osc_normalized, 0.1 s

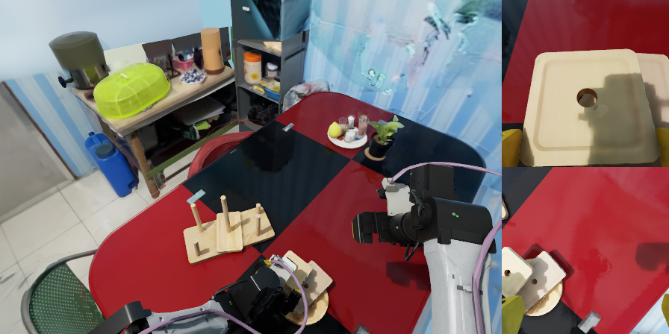R 273 -275 299, 46 2 -89, -1 -100 -2, 94. L 245 -60 86, 60 -57 -56, -69 -73 0, 86. Camera -49 4 852, 69 4 -72, 2 -100 -3

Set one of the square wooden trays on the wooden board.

[0.000, 0.000, 0.000, 0.000, 0.000, 0.000, -1.00, 0.012, 0.050, 0.006, 0.006, -0.002, 0.027, 0.05]
